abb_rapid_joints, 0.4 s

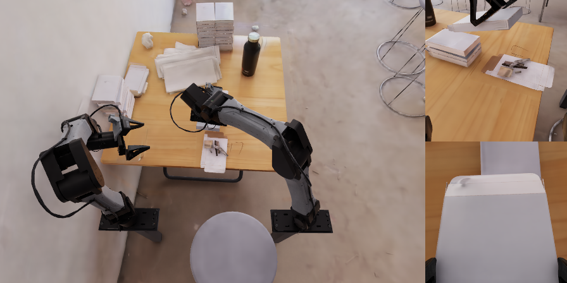R joints 51 118 105 -55 25 54, 360 20 156, 55 1 -84, -12 -99 -9, 86. L joints 25 88 53 -72 71 107, 258 257 172, 32 -89 -32, -94 -34 1, 98. Camera -177 -8 956, 47 2 -88, 1 -100 -1
T_ROB_R: MoveAbsJ [50.7,117.5,105.3,-54.8,24.6,54.0], vmax, fine, tool0;
T_ROB_R: g_MoveTo 86.0;
T_ROB_L: MoveAbsJ [25.4,88.4,53.0,-71.5,70.9,107.0], vmax, fine, tool0;
T_ROB_L: g_MoveTo 97.8;

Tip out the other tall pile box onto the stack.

T_ROB_R: MoveAbsJ [46.0,121.9,99.9,-40.1,30.7,43.4], vmax, fine, tool0;
T_ROB_R: g_MoveTo 83.5;
T_ROB_L: g_MoveTo 98.2;
